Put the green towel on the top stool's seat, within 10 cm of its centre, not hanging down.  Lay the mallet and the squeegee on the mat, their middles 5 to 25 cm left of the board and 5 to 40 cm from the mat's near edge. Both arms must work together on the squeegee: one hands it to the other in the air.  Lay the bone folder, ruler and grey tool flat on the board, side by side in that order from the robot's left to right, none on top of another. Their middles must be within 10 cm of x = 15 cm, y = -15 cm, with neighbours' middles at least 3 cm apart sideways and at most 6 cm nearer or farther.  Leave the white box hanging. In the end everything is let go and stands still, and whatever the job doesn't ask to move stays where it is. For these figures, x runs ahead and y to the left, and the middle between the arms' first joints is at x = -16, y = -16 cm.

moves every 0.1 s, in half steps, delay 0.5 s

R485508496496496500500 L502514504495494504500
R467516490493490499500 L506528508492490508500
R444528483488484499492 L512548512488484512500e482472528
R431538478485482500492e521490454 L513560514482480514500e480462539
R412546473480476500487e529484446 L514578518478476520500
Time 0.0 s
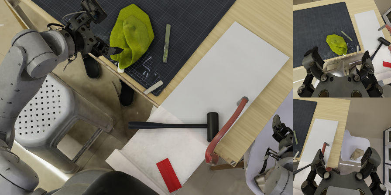C578 R607745284537562569588500452121e564754182 L477739351565560546560496420121e393747275

R408550464477472497491 L519588522477472521500
R397554464477470497488 L525592522475470522500e541476559
R393556466477470497492e523480464 L525594522473468523500e550470563
R391558465476470500488e544462466 L517584523475472524500
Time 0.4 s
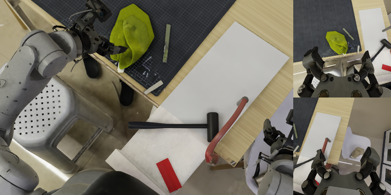C578 R599748282532566568591498459117e564755179 L479746353557567548569494427121e392745279

R398554462474470496491 L518574521478474520500
R399550463477470497487 L520560515483478516500
R395550465477468497491 L516550512486484513500e539476535
R395552465477468497488e542454525 L510524507492492506500e511468530
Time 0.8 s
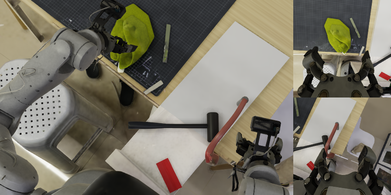C578 R579758276519576563597493479102e567753171 L482764357535582545584493446121e398741288

R398550466477470497492e537456540 L497504508
R400550467477468497487 L498496505
R397550469477466497491
R405550472478470499488e508474573 Le489478514
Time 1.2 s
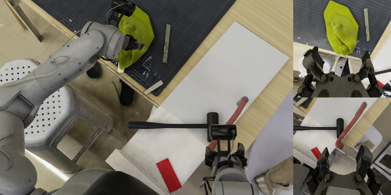C578 R557770269507585551600491502087e575746169 L485779361516592536593498463121e409739296

R418548477480474498492e501480572 Le485474515
R439542485486480497493 L495500504
R451540489490484498500
R473524494496492500500
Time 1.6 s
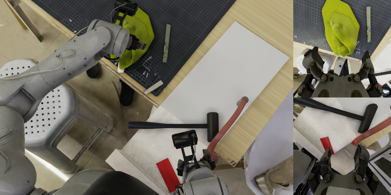C578 R535781261498593537596492525073e580739176 L486781361514593535594499465121e410735299

R489510496e503490512 Le491484508
R498502501e508486508 Le492486508
R505498502 L497498503
hold
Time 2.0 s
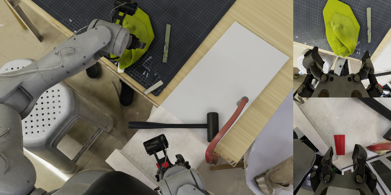C578 R520790257494597524591496542062e580737187 L485780362513593535594500465121e409733301

hold
hold
hold
hold
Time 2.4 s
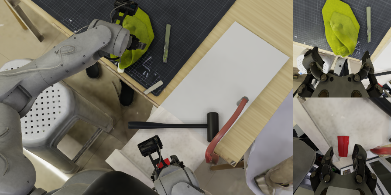C578 R517793256493597522590497544061e579737190 L485781362513593535594500465121e409731301

hold
R502518499 L504520498500492500500
R502536499499502498500 L506538499500484500500
R502544495e504492505 L508548492498490501500
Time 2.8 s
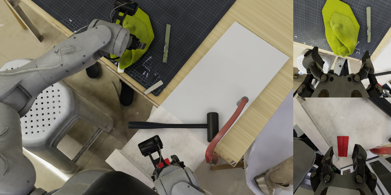C578 R518793256493597522590496544061e579736190 L486781362513593535594500465121e409731302

R498542495e508484508 L506548493
R504530498 L500546496
R504522498 L500546496
R500516500 L500544496
R500516500e507484510 L500540496
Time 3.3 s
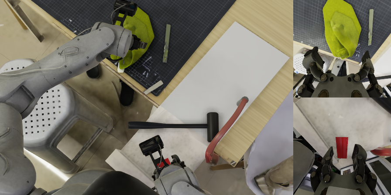C578 R518797256494597522590496543061e579737189 L486785362511593536596500471121e410733301

R497510499e511478515 L500530496
L500520496
L501510497500498500481
L502504499500498500481
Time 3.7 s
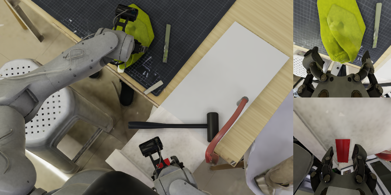C578 R518802256494597522590496543061e580735190 L486793362511593536596500472121e412736299

L504502498499500498488
hold
hold
hold
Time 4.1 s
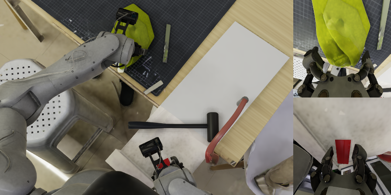C578 R518804256494597522590496543061e581733192 L486798362510593536596500472118e412738297

hold
R500500500500502500475 L499502498500500500481
R500500500500502500475 L499500498500500500481
R503500501500500500484 L499502498500500500486
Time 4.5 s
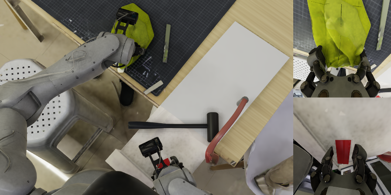C578 R518804256494597522590496543061e581733192 L487799362511593536596500473104e413738297

R504502500500500500494 L497504497499500503490
R503502501500502500494 L497506497499500503492
R502502499500502500494 L497506497498500501493
R502500499500500500504 L497506497498500501494
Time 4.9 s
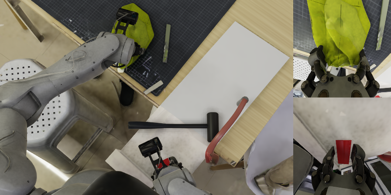C578 R518804256494597522590496543053e581733192 L487798362511593536596499473100e413739297

L497506497498500501494
L497506497499500503495
R502502499500500500490 L497506497499500503479
L497504497
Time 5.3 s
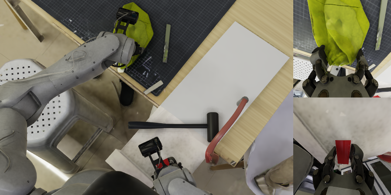C578 R518804256494597522590496543043e581733192 L487798362511593536596499473091e413738297

Re507482512 L496502495500500500465
Re508478514 L495500493499500503471
L493500488499502503465
L494498487499502503475
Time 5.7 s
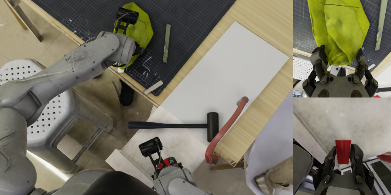C578 R518804256494597522590496543043e581733192 L487798362511593536596499473089e413738297

L495498489497502503461
L497500488496500502472
Re505484511 L499502487496500502464
Re506482513 L499504487496502502475
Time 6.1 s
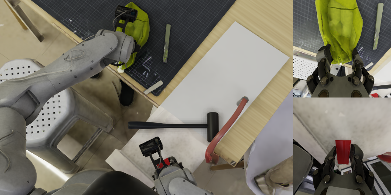C578 R518804256493597522590496543043e582730193 L487795362511592537596499474062e412738298

L500500489496502502486
L502494490496502502486
L502482490498502501486
L504474494
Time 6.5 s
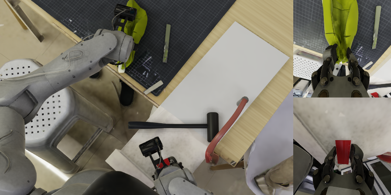C578 R518804256493597522590496543043e582730193 L486792363511592538596499474026e411737298

L504466498
Re502486510 L503462501e490472517
Re502486510 L501474502e491478515
L500488504
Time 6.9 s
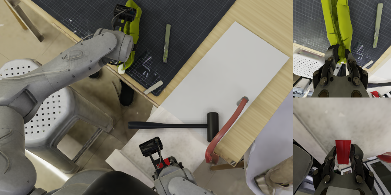C578 R518804256493597523590496543043e583728195 L485791361510593536596500473015e411736299

L502496499
L502496499
L502496499
L503496501
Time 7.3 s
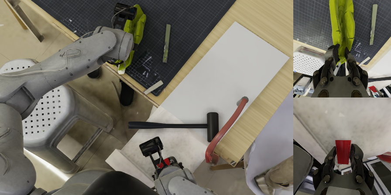C578 R518804256493597523590496543043e583727195 L486787360510593535596500473014e410733301

hold
hold
hold
hold
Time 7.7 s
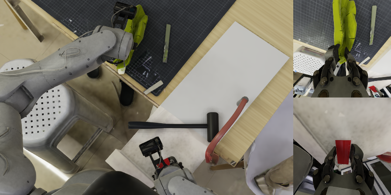C578 R518804256494597523590496543043e583726196 L486786361510593536596500473013e409732301

hold
hold
hold
hold
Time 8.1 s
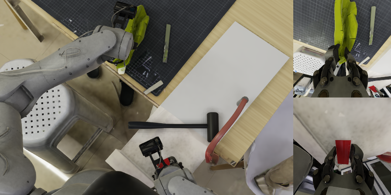C578 R518804256494597523590496543043e583726196 L486785361510593536596500473013e409732301

hold
R497482499 L492482497
R496464500 L487464495
R489440509504504509490 L467448488502498499490
R489428514506510519490 L448442481501494497490
R494424520507518532490 L418460473500492500490
R496422526510522542490 L400480465500492500490e399450474
R502426530509526546490 L387500456500492500490e388444459
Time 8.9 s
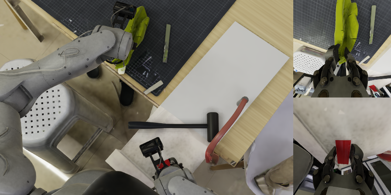C578 R518802255494598521590496543043e584726195 L485783360510593535596500473012e408731302

R507430536509528546490 L379506457502492504490
R511436545509528546490 L377512453500490504490
R514442553508526549490 L376512452501490502490
R520448561507526547490 L376512447499492503490
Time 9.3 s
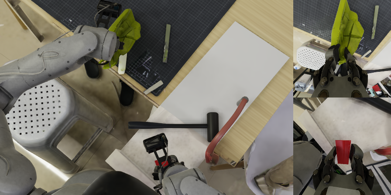C578 R516789258480595525593511535043e586724190 L473774355510593536597499477011e395724300

R523454568507528547490 L364512439499490503490e423518364
R524458575507528547490 L348506431499488503490e429538328
R527462578507528547490 L333502427500484504490e439532306
R526460580507526547490 L340496428500482504490e459512313
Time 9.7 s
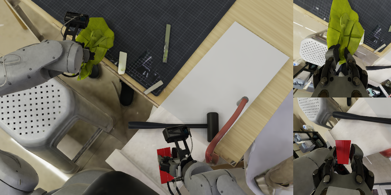C578 R516775265454581536589542519043e588726178 L450775347508593537599498484011e374714288

R524460579508526549490 L367492430501486502490
R523458582508528549490e469548518 L388496433500488500490
R522460580508526549490e462550523 L392504434500486500490
R520458581508526549490 L412528444501488502490
